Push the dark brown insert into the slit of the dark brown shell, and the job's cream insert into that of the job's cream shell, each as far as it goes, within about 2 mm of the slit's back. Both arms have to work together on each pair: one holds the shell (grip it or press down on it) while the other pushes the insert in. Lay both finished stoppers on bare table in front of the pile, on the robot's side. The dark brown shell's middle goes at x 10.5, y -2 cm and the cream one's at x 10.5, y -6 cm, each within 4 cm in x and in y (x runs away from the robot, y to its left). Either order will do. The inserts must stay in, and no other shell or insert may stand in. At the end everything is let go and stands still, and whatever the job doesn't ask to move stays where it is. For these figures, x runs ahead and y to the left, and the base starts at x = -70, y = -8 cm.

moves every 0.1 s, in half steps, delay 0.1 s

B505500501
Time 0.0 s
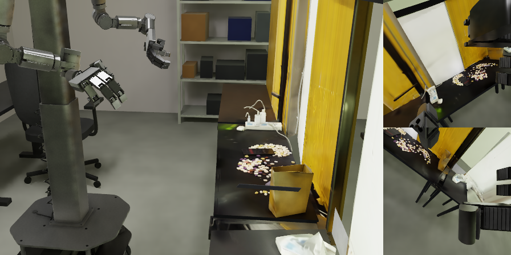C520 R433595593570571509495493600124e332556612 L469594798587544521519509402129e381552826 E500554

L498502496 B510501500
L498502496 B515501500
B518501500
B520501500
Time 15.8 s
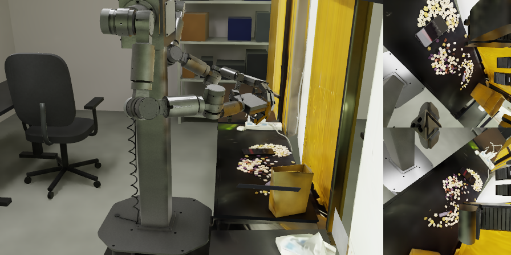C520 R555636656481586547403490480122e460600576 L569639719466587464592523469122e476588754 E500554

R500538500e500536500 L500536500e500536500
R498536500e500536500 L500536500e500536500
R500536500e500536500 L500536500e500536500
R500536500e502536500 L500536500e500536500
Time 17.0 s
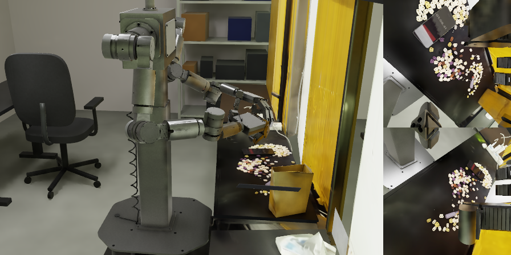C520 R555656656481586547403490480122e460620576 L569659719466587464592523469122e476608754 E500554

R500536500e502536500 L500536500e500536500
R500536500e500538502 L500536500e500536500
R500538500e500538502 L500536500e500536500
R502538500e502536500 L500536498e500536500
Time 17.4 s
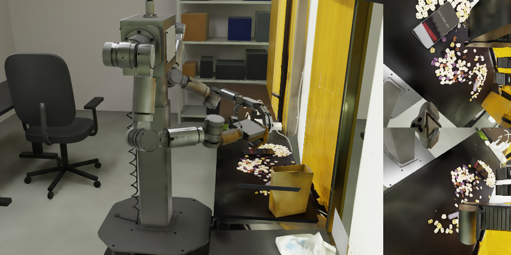C520 R555664656481587546403490480122e460628576 L569667719466587464592523469122e476616754 E500554

R500536500e502536500 L500536500e500536500
R500536500e500536500 L500536500e500536500
R500536500e500536500 L500536500e500536500
R500536500e500536500 L500536500e500538500
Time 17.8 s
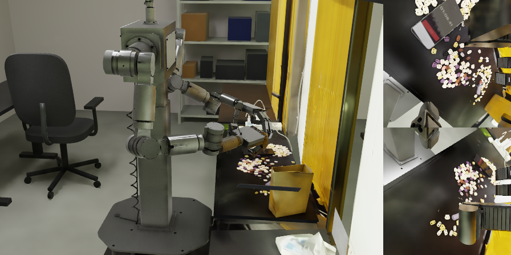C520 R555671656481586547403490480122e460634576 L569673719466587464592523469123e476622754 E500554

R500524500e500524500 L500524500e500526500
R500512500e500512500 L500514500e500512500
R500506500e500508500 L498508500e500506500
R500506500e500508500 L500506500e500508498
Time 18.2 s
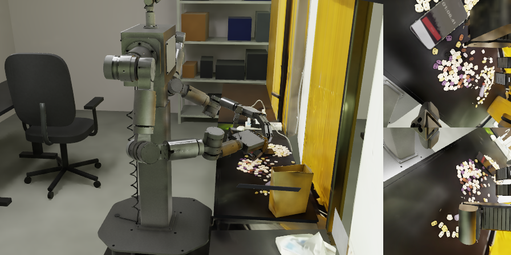C520 R555675656481587546403490480122e460638576 L568677719465586463592523468123e476626755 E500554

R500506500e502510498 L500506500e500508498
R500506500e501512496 L500506500e500510496
R502508498e500510498 L500508500e500510498
R500506500e500508500 L500506500e500506500
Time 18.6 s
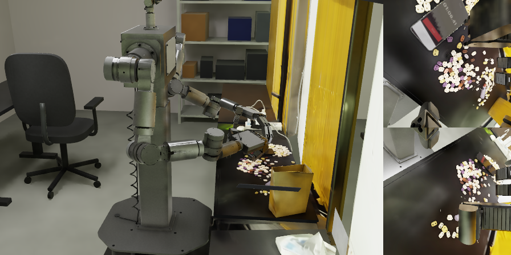C520 R555676656481586547403490480122e460639576 L569679719466587464592524469123e476627755 E500554

R500506500e500508498 L500504500e500508498
R500506500e502510498 L500504500e500508496
R500506500e501512496 L500506500e501510496
R502508498e500510498 L500508500e500510498
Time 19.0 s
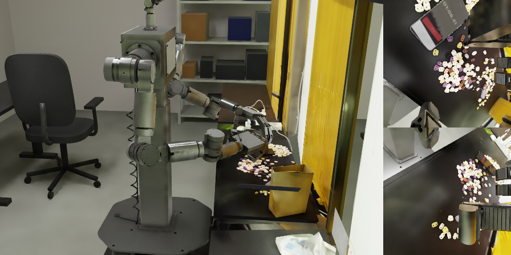C520 R555676656481586547403490480122e460640576 L569679719466587464592523469122e475628755 E500554

R500506500e500508500 L500506500e500508500
R500506500e500508498 L500506500e500508498
R500506500e502510498 L500506500e502508498
R500504500e500510496 L500504500e501508496
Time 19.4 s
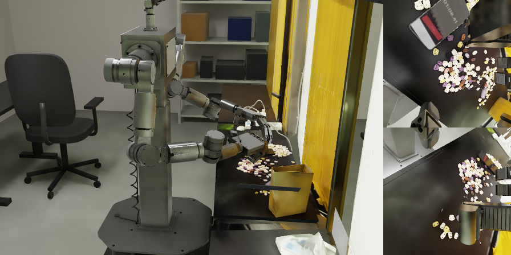C520 R555677656481586547403489480122e460640576 L569680719466587464592524469122e475629755 E500554

Re500506498 Le500506498
Re500502500 Le500502500
Re500502500 Le500502500
Re500502500 Le500502500
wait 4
R497508510500512500500 L500508496500496500500
R495514521500524500500 L501516490500490500500
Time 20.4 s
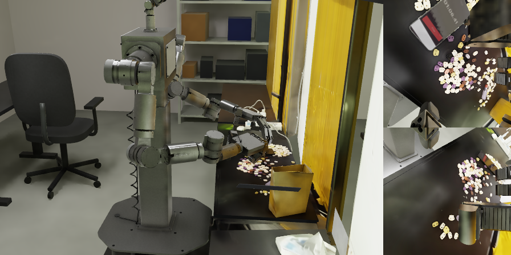C520 R556678656484587547402490484122e456643581 L569681719466587464592523470123e474629754 E500554

R495528543500548502500 L501530476500480500500
R497540561500570502500 L504542465500470500500e461492491
R498544563502568504500 L502542468496474502500e466504504
R507542554503562506500 L499540478498482502500
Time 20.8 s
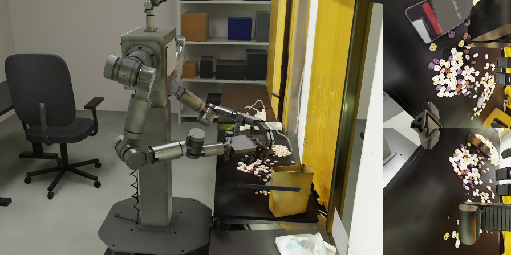C520 R554684666500587549402490519122e443650601 L570687714473587459596522484123e471627752 E500554

R509540539501544508500e469490655 L501532490498490502500
R509540525501530506500e516512512 L499530494
R508534499490514503500 L500526500e494532531
R502530498497500506500 L502520500e490536535
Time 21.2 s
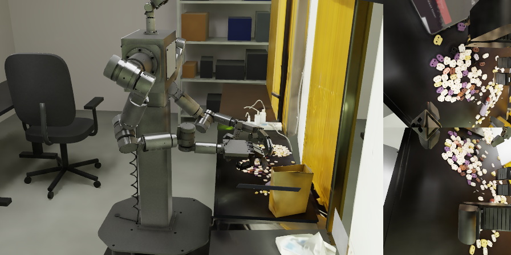C520 R556693672510587548413485546122e434649633 L569694711474586457597524490123e469629752 E500554

R500520500501498506500 L500516502
R500512500501500504500 L501510504
L500502500
Le493510511
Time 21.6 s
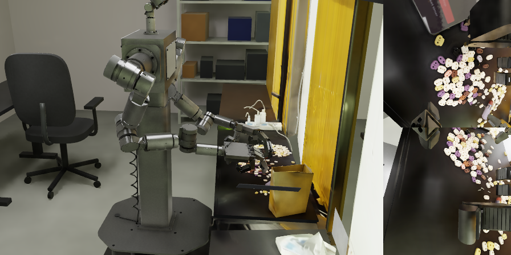C520 R556696672507588548413482546122e436649634 L569697712474586457596524490123e469633756 E500554

Le493510511
hold
hold
hold
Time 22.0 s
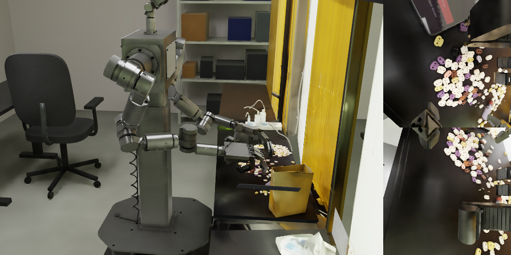C520 R556696672507588548413482546122e435649635 L569697712474587457597524490123e468634757 E500554

R500496498500498502500
R499492496501496504500
R499470492501486506500
R496452488503478510500e554550320
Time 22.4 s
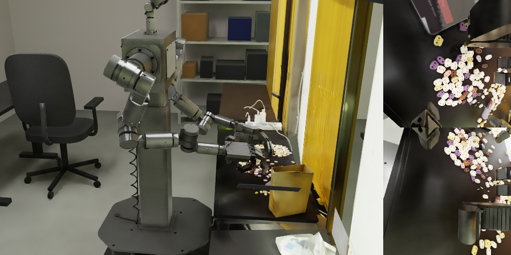C520 R556694671504589546412481544122e439649629 L570697712474587457597524489123e468634757 E500554

R491440479502466514500e596542254
R483440474500454516500e625504244
R482454466498452512500e624464272
R491468459497458506500e606436323
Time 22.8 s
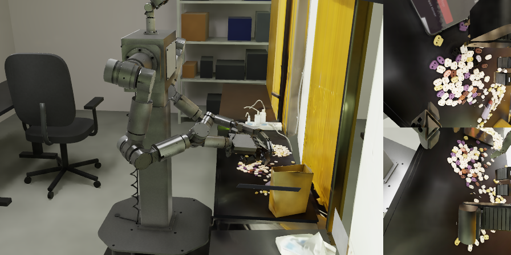C520 R556683667489588547406476524122e451652598 L570697712474587457597524489123e468634757 E500554

R499492460498460498500
R503510459501458494500
R505528457506458487500
R507538457512456480500
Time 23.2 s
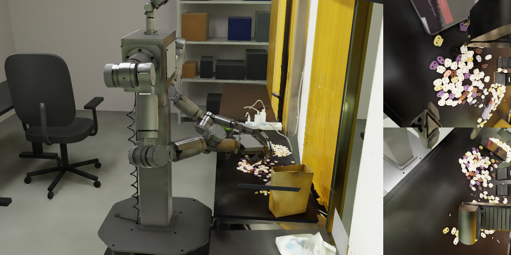C520 R556682660477588542403478493122e467640572 L570697712474587457597524489123e468634757 E500554

R502538471510468485500
R502528486509482491500
R499518508505506495500
R493512523502528500500e433546543
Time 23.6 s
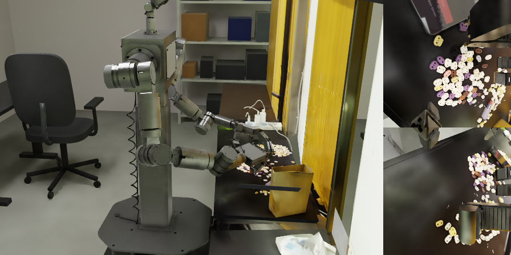C520 R556689654478587544404488475122e467640575 L570697712474587457597524490123e468634757 E500554

R487508540500546502500
R490508550500558502500
R493508557502564504500
R499508559502564504500
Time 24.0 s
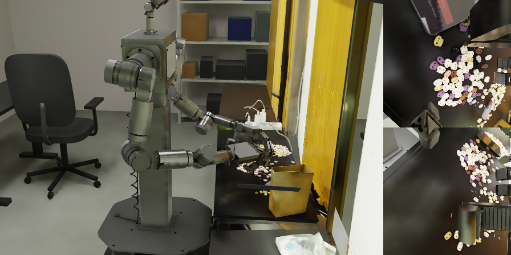C520 R555691665497588548402489515122e446649604 L570697712474587457597524490123e468634757 E500554

R506506548503556506500
R507506543505546505500
R507510525502526504500
R504510514505510505500
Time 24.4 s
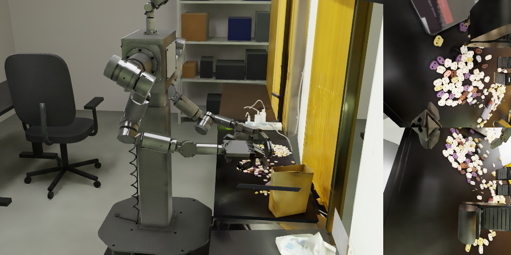C520 R556693673510587548412485545122e435643645 L570697712474587457597524490123e468634757 E500554

R500516500501502506500
R502516500499498506500
R502512500
R500508498
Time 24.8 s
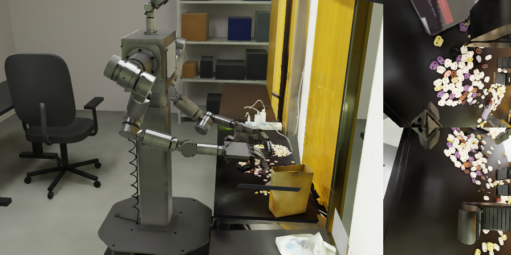C520 R556696673506588547413481545122e436641649 L570697712474587457597524490123e468634757 E500554

hold
hold
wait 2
R502504498 L502504498
R506506497 L503508496
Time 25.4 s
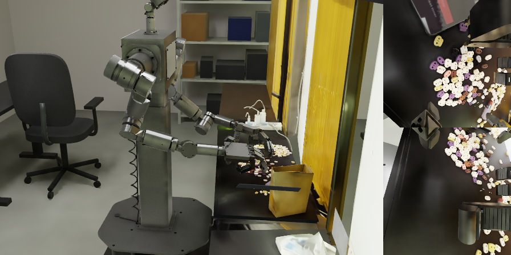C520 R556696673506588547413482545122e437641649 L569697712474586457597524490123e468635758 E500554

R512514497 L509514493
R514522496 L513520490e518514516
R508520499 L509520493e513516521
R502518500 L502520500
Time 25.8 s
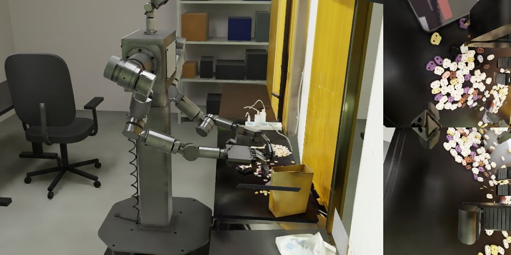C520 R558700672506588548413482545122e440641649 L571700710474586457597524490123e471636759 E500554

R502516500 L500516502
R502512500e505508489 L500512500
R500508500e502510486 L502510500
R498510500 L502510500
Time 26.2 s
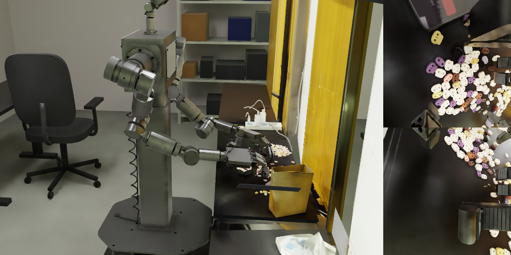C520 R558703672506588547413482545123e442641649 L571703710474586457597524490123e473637761 E500554

R500508500 L500508500e500510514
R502506500 L500506500e496512515
L500504500
hold
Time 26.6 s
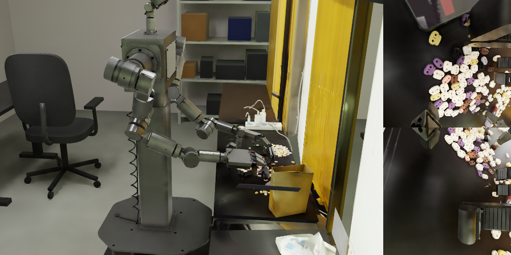C520 R559703672507588548412482545123e443642648 L572704710475586456597523490123e474638762 E500554

hold
hold
R498500498 L500502502
R496500499500498500500
R491504495500492500500 L502504504
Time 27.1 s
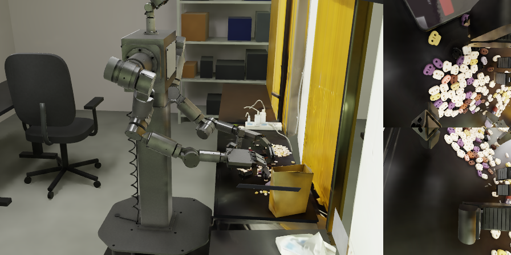C520 R558703672506588548412482545123e442643646 L572704710475586456597523490123e474638763 E500554

R485504490500488500500 L505506505
R480508484500486500500 L507504505500498500500
R480510482498484502500 L511504505
R480508482498482500500 L517504506500496500500
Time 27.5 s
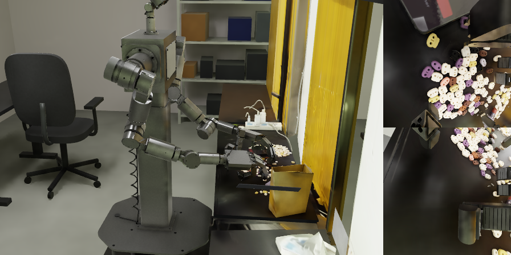C520 R555704669502587549408482536123e439648634 L574704710475586456597523490123e475638763 E500554

R477506481498482500500 L521502507
R475504481498482500500 L523500509e516508514
R475504481498482500500 L524500513e516508516
R476504487498486500500 L518502516
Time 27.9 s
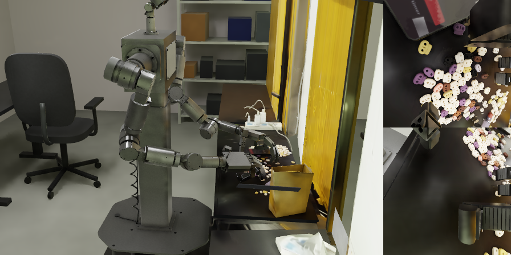C520 R551704667496587548405482525123e438652620 L578704712476586456597523492124e478638764 E500554

R475504491500488500500 L514502514
R481502496500492500500 L509502509
R490502497 L505502505
R496500501
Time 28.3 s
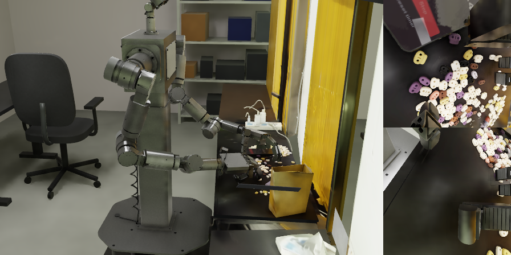C520 R548704665493588548403482518123e438653610 L580704714476586456597523492124e480639766 E500554

hold
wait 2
R500498500 L500498500
R502496502 L500496498
R502484500 L498486496
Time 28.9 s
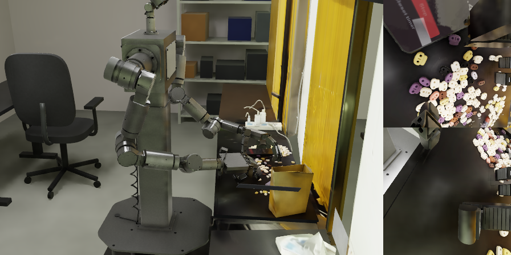C520 R547704665493588547403482518123e437653610 L580704715476586456597523492124e480639766 E500554

R502472500 L498476498
R500462500 L500470500
R498456502 L504462501
R507464511501502496500 L504464503
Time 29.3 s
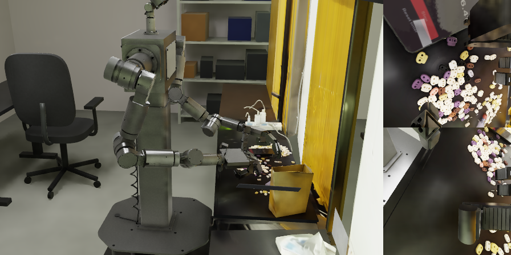C520 R548697665493588547403482518122e437653607 L580698715475586456597523492124e477640766 E500554

R517476520503502494500 L504468503
R512500517 L502496502
R505522507500500500500 L500520500
R502520500499498504500 L500524500
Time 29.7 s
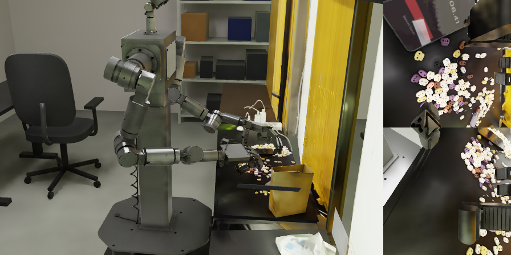C520 R549696668495587549403484519122e438653609 L581696715475587457597523492124e475640766 E500554

R502508500499498506500 L502518500
R502504498 L500508500
hold
hold
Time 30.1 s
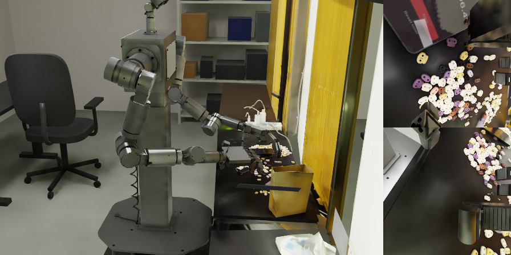C520 R550698667492588548403481518122e439653608 L580699716475587457597524492124e477640766 E500554

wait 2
R500504498 L503502496
R501510496 L507506493
R502518498 L507514493
R502524498 L507518493
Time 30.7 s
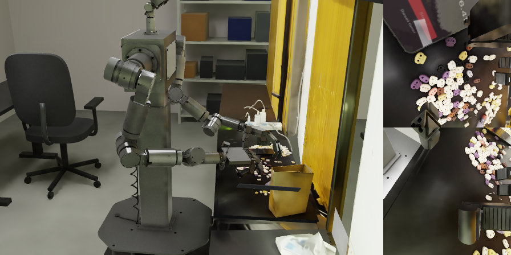C520 R550699667492587548403481518122e440653608 L581701715475587457597524492124e478640766 E500554

R502520498 L505516495
R500514500 L502512498
R500510500 L500512500
R500510500 L500512500
